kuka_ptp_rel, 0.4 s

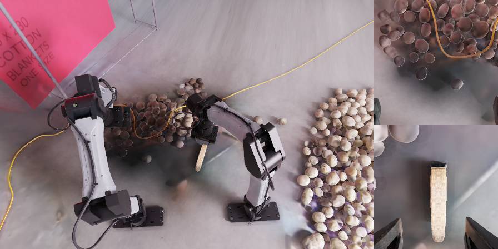R joints 32 103 84 -70 -2 51, 281 -48 110, 0 4 -100, -33 -94 -3, 56. L joints 13 77 99 -84 5 11, 273 278 307, 46 1 -89, 2 -100 0, 98. Camera -166 25 929, 55 0 -84, -4 -100 -2

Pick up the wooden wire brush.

R: PTP_REL {A1 -0.14, A2 0.01, A3 0.02, A4 -0.02, A5 -0.20, A6 -0.27}
R: GRIP(54.7)
